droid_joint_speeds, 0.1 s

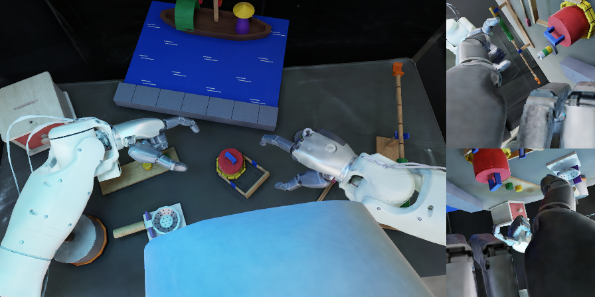R joints 70 -67 -11 113 -107 -25 -6, 380 -97 128, 17 59 -79, -91 -22 -36, 87, tips -55 -46 201, -54 -147 200, -20 -77 98, -1 -80 91, 17 -86 81. L joints 37 -43 54 85 -96 43 14, 426 103 134, -42 -72 -56, 91 -29 -30, 93, tips -63 48 198, -64 156 196, -20 75 101, 1 78 94, 18 84 83. Camera 173 44 791, 36 -4 -93, -11 -99 0

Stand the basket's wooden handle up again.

[0.00, -0.01, 0.00, 0.00, 0.01, 0.00, 0.01, 0.06, 0.000, 0.000, 0.000, 0.000, 0.000, 0.000, 0.000, 0.000, 0.000, 0.000, 0.000, 0.000, 0.000, 0.000, 0.000, 0.00, 0.00, 0.00, 0.00, 0.00, 0.00, 0.00, 0.00, 0.000, 0.000, 0.000, 0.000, 0.000, 0.000, 0.000, 0.000, 0.000, 0.000, 0.000, 0.000, 0.000, 0.000, 0.000]
